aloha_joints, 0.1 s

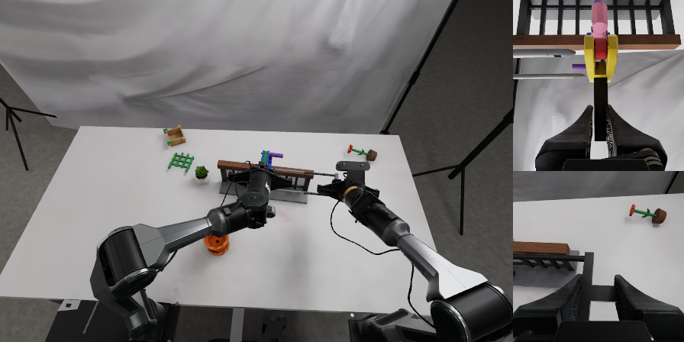R joints 6 81 -48 -40 24 56, 367 -211 194, 72 1 -69, -1 -100 -3, 33. L joints -54 99 -72 66 47 89, 367 25 251, 86 -4 -51, 5 100 0, 14. Camera -98 10 910, 57 4 -82, 6 -100 0
[-0.939, 1.735, -1.261, 1.155, 0.825, 1.557, 0.14, 0.103, 1.419, -0.841, -0.707, 0.419, 0.982, 0.33]

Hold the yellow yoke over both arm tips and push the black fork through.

[-0.939, 1.735, -1.261, 1.155, 0.825, 1.557, 0.00, 0.138, 1.422, -0.839, -0.761, 0.443, 1.056, 0.19]
